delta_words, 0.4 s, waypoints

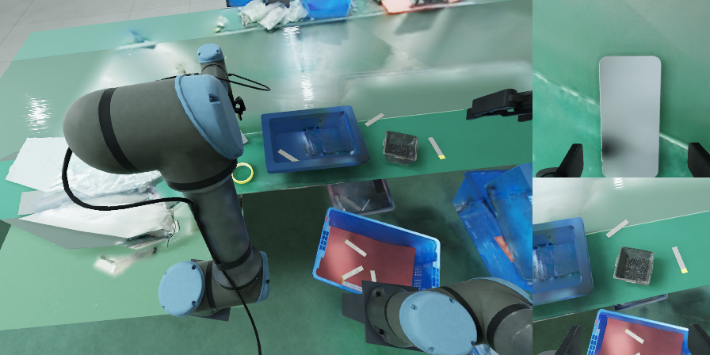R 420 360 303, 5 88 48, 99 1 -10, 88. L -197 720 623, 0 100 0, 84 0 54, 86. Camera 797, -6 89 45, 100 7 0

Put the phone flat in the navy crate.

L left 4 down 67 away 2 tipaway 0 close 1
